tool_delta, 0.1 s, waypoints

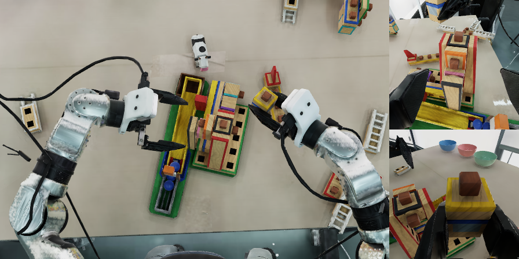R 118 723 284, -74 25 63, 65 0 76, 31. L -25 725 242, 95 32 -5, -5 -1 -100, 78. Camera 928, 0 95 31, 100 0 0

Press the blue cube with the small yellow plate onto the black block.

R524471507520500496469 L500500500499500500501
